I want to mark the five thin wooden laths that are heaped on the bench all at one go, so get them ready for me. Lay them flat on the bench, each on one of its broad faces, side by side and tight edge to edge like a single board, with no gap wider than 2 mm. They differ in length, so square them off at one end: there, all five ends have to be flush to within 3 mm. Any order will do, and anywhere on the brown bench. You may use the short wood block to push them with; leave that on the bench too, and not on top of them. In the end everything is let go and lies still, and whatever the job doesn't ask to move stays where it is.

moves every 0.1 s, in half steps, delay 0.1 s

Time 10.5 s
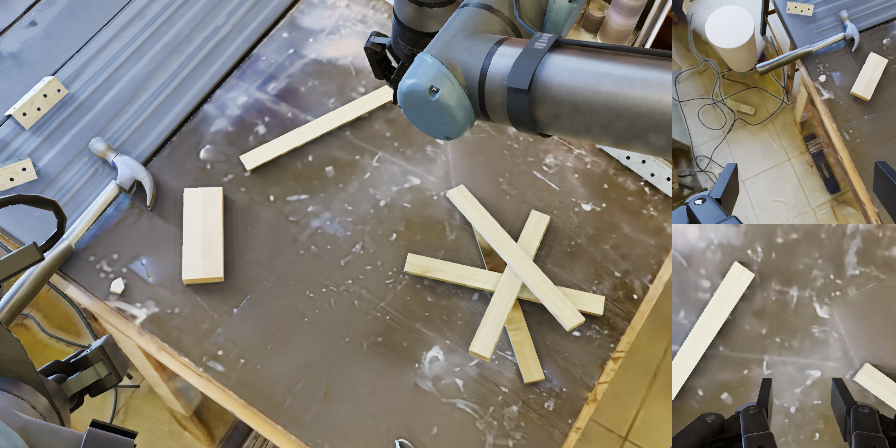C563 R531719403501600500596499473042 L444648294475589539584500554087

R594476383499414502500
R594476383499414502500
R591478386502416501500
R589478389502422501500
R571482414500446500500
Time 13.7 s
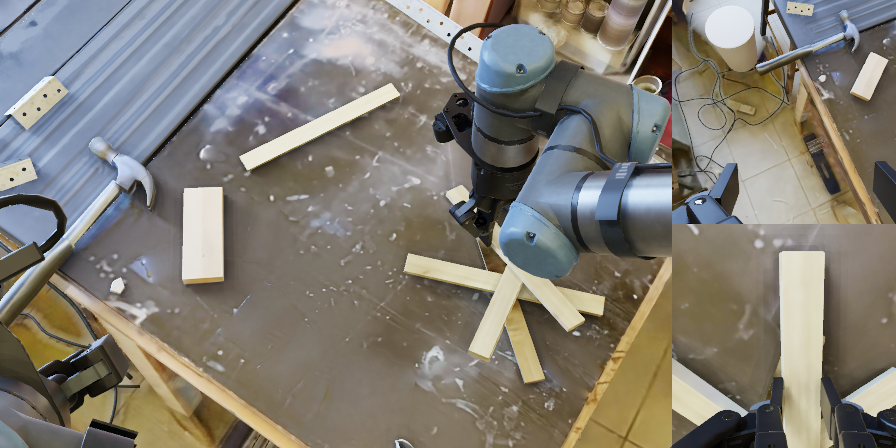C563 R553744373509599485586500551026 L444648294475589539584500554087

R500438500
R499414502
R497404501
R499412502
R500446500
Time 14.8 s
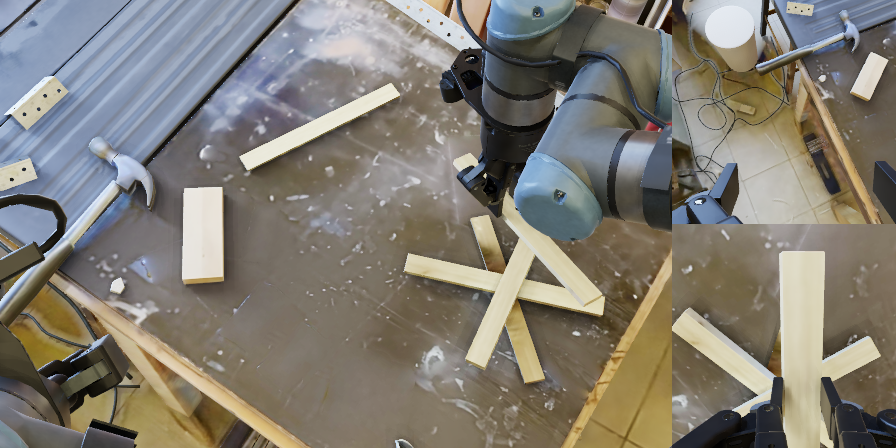C563 R551723375508599486588500547026 L444648294475589539584500554087

R413490577507576503490
R398494591510598502490
R394498594511600501490
R392504598510602498490
R392506598510602498490
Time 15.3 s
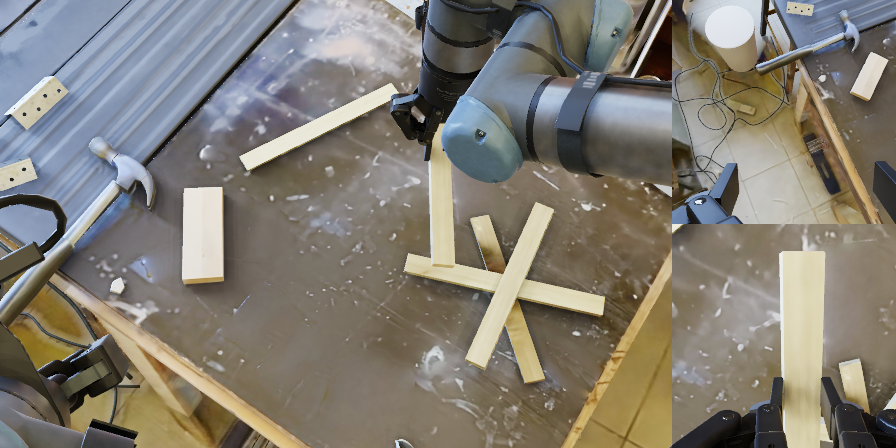C563 R529722394498600492598500479026 L444648294475589539584500554087

R402528591509602495490
R407550585509600495490
R434582562508590493490
R451596543505578494490
R478592518503546495490
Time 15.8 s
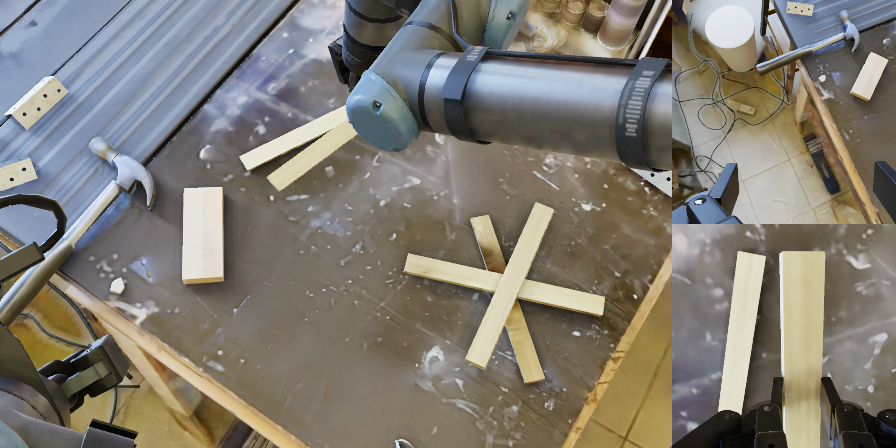C563 R510735411499600500557500418026 L444648294475589539584500554087

R486574511501520498490
R496552503
R500542500
R503528499
R503522499
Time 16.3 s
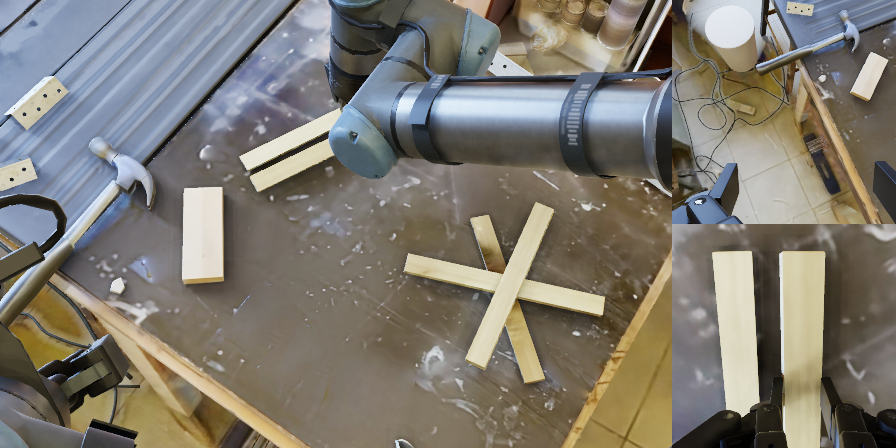C563 R509746413500600500549500413026 L444648294475589539584500554087

R503512499
R501508498
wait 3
R502502501
R504502502
R504502502500500500514
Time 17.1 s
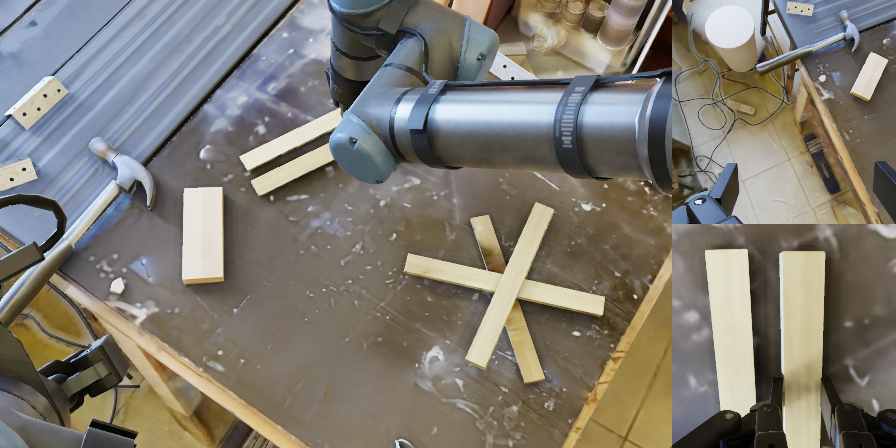C563 R509748413500600500549500413026 L444648294475589539584500554087

R504502502500500500505
R502500501500500500505
hold
R500476500
R500454500
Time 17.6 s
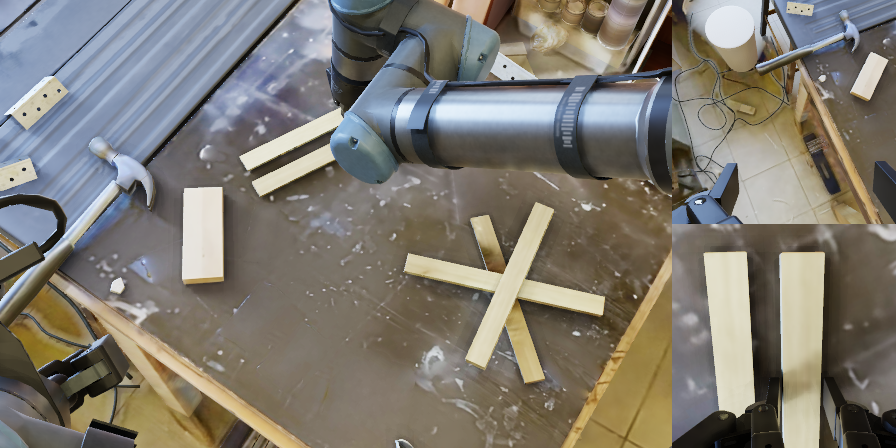C563 R509748413500600500549500413031 L444648294475589539584500554087

R507412490500530500510
R514388480500558500510
R531384457502594501509
R542400443501606503500
R561426422502618501500
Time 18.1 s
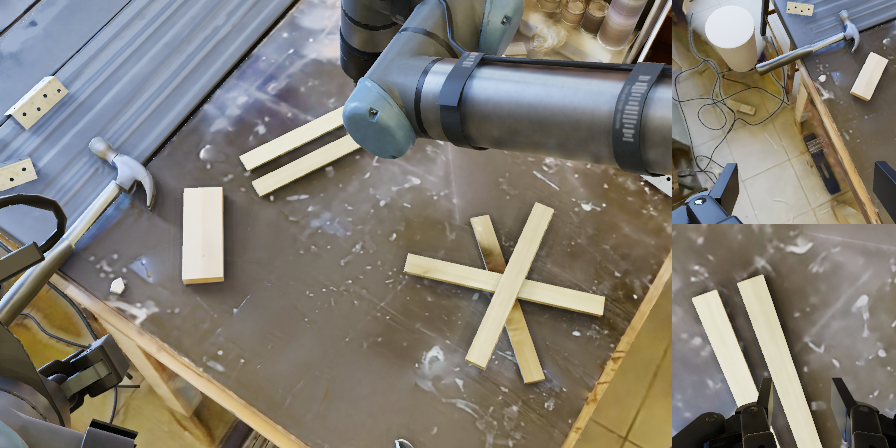C563 R515727406501600500502500400041 L444648294475589539584500554087

R565440413500616500500
R571460405500618500500
R571468405499616502500
R574478404501618503500
R573478401502616501500
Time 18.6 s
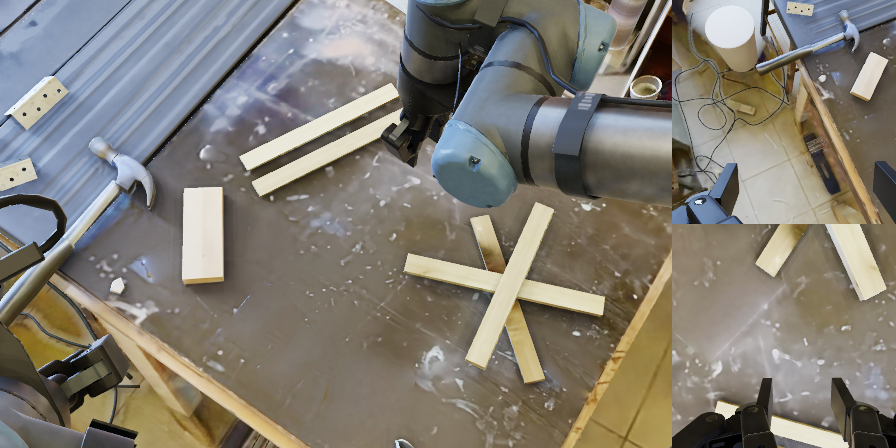C563 R531717385500600500420500439041 L444648294475589539584500554087

R574480402500618500500
R574480402500616500500
R574482404500614500500
R572482403500610500500
R559484422500576500500
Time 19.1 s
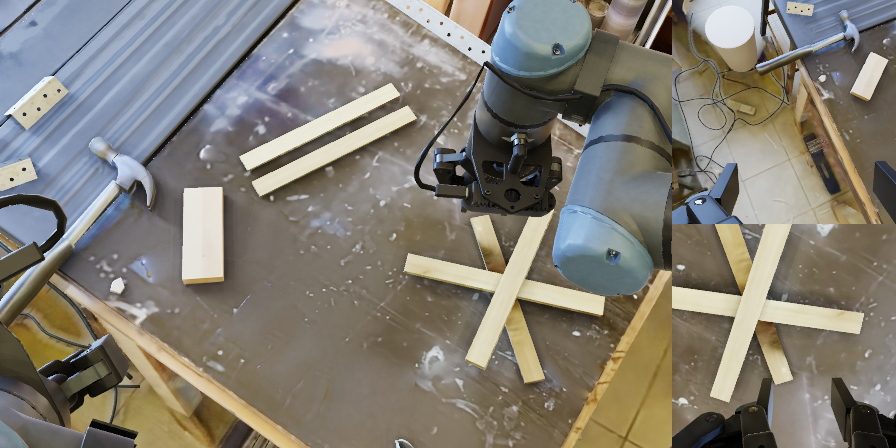C563 R548713363501600500404501527041 L444648294475589539584500554087

R547486438499546502500
R523492469500516500500
R510496487500508500500
hold
hold
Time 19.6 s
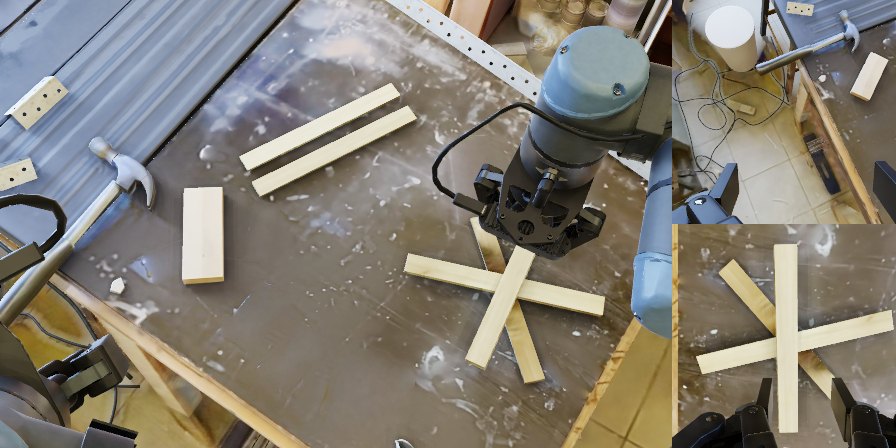C563 R554712355500600500411501546041 L444648294475589539584500554087

hold
R499524488
R497550479
R499594469
R499614469
R503614475
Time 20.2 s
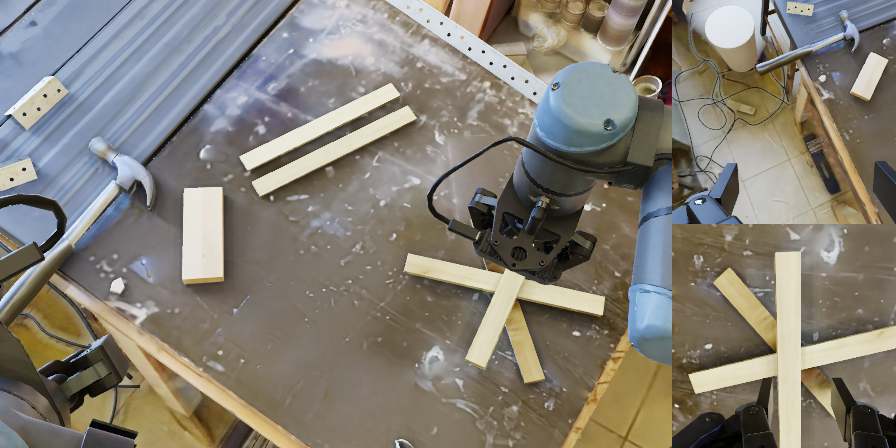C563 R553726351500600500411500546041 L444648294475589539584500554087

R501598485
R500570496
R501552498
R502530501
R503524499
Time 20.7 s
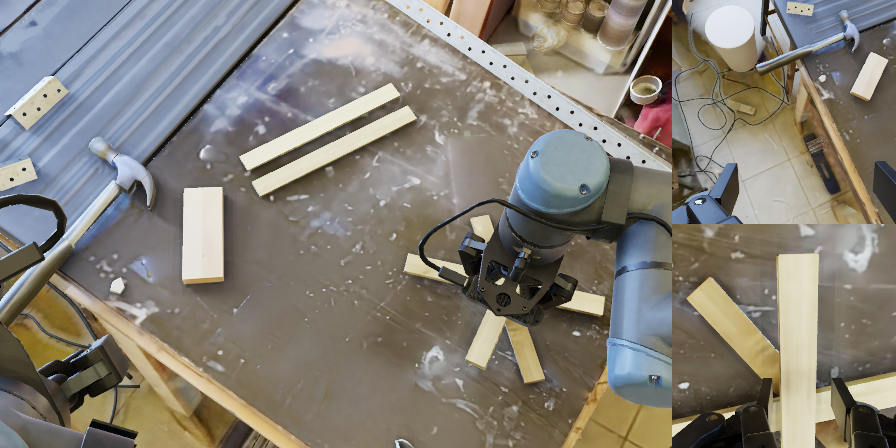C563 R553741349500600500411500546041 L444648294475589539584500554087

R502512501500500500460
R502506501500500500460
R502500501500500500461
R500500500500500500475
R500500500500500500475
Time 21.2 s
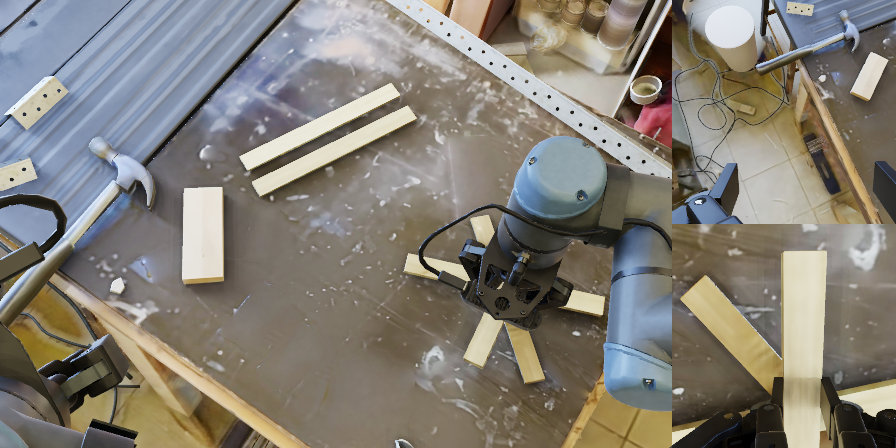C563 R553743349500600500411500546026 L444648294475589539584500554087

R500500500500500500475
R500488500
R500474500
R500448500
R500434500
R498452499
R497480501
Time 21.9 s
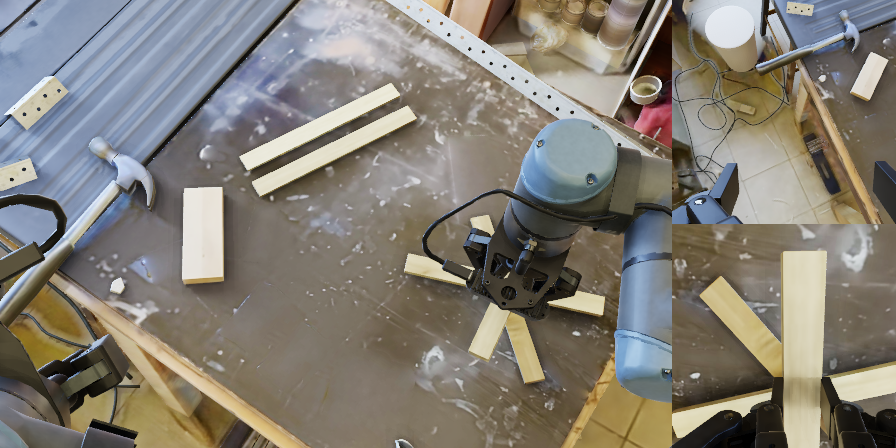C563 R553733349500600500411500546026 L444648294475589539584500554087

hold
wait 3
R484494519502484501490
R471490537500468500490
R456488561500434500490
R452492570500410500490
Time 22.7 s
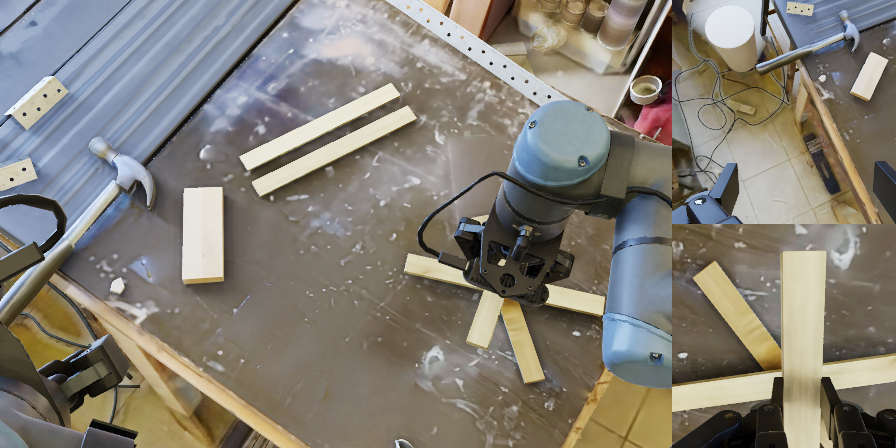C563 R549732355500600500404500529026 L444648294475589539584500554087

R447494577500392500490
R445498576500392500490
R446498574500392500490
R448502573500392500490
R447500575500392500490
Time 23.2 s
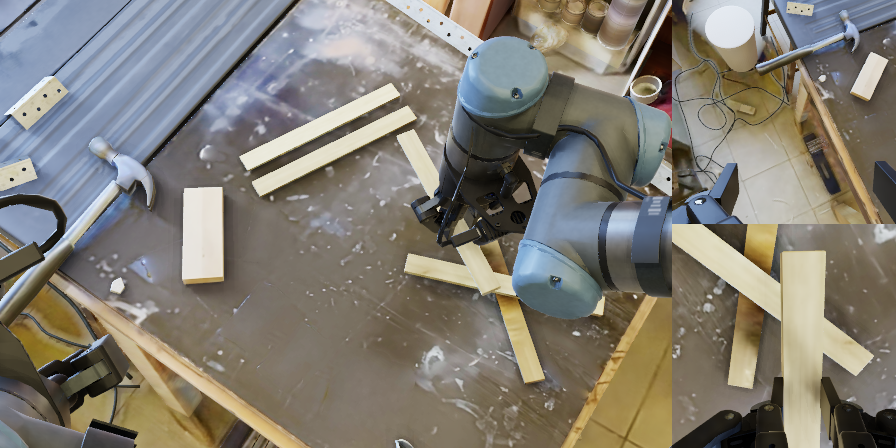C563 R536731372499600500416500446026 L444648294475589539584500554087

R447502575500394500490
R446500574500394500490
R448502573500394500490
R446508572501392498490
R448514573501392498490
